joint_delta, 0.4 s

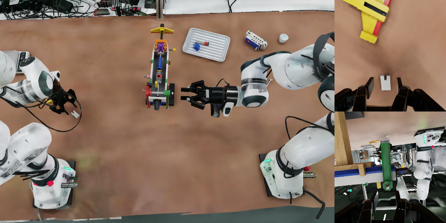R joints 26 0 13 -161 132 102 20, 269 -76 259, 9 100 1, -99 9 9, 39. L joints 44 7 -44 -160 -15 155 -33, 328 489 31, -16 -20 -97, 74 -68 2, 50. Camera -271 20 1221, 43 -2 -90, -4 -100 0

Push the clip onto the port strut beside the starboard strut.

R500500500500500500500501 L484535523497545534453501
